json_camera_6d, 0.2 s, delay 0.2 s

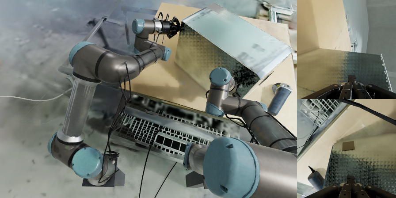R 458 -42 903, 58 15 80, -44 -77 46, 0. L 205 -436 1025, 87 -16 46, 25 -66 -71, 0. Camera 933, 0 -51 -86
{"right": {"position": [0.458, -0.042, 0.903], "rotation": [-0.688, 0.618, 0.380, -0.438, -0.772, 0.462], "gripper": 0.000}, "left": {"position": [0.205, -0.436, 1.025], "rotation": [-0.421, -0.730, 0.538, 0.250, -0.663, -0.705], "gripper": 0.000}}

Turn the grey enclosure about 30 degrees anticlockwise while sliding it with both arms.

{"right": {"position": [0.470, -0.045, 0.904], "rotation": [-0.681, 0.631, 0.372, -0.457, -0.763, 0.457], "gripper": 0.000}, "left": {"position": [0.209, -0.435, 1.022], "rotation": [-0.448, -0.719, 0.532, 0.242, -0.670, -0.702], "gripper": 0.000}}
